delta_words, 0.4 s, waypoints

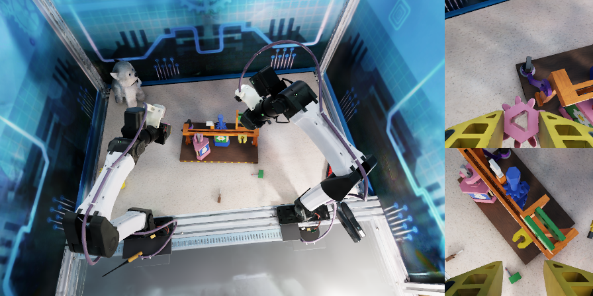R 74 671 465, -38 86 34, 64 -2 77, 28. L -240 764 497, 24 65 72, 95 -1 -32, 23. Camera 982, -2 89 47, 100 2 0

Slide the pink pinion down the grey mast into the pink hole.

R right 0 open 1 L right 111 up 28 near 9 cw 25 tipleft 2 close 23
